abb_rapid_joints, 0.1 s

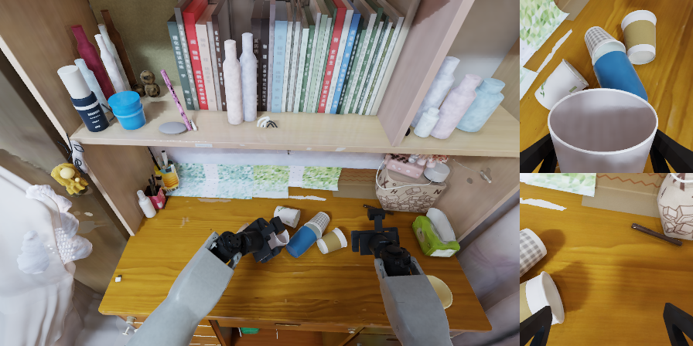R joints 6 -9 -1 97 -1 -39 -1, 593 -299 134, 78 -10 -61, -1 -99 15, 89. L joints 7 21 -28 -93 -12 22 38, 564 7 152, 47 -66 -59, -88 -42 -23, 70. Torso joints -170. Base. Camera 155 60 872, 69 -1 -72, 0 -100 0
T_ROB_R: MoveAbsJ [6.3,-8.7,-0.6,96.9,-0.7,-39.1,-1.1], vmax, fine, tool0;
T_ROB_R: g_MoveTo 88.8;
T_ROB_L: MoveAbsJ [6.6,20.7,-28.4,-93.4,-12.3,21.9,38.5], vmax, fine, tool0;
T_ROB_L: g_MoveTo 70.1;
Set_torso [-170.0];
Set_base [0.0,0.0,0.0];

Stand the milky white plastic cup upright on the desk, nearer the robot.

T_ROB_L: MoveAbsJ [2.5,19.5,-26.1,-94.7,-9.9,18.0,35.1], vmax, fine, tool0;
T_ROB_L: g_MoveTo 68.0;
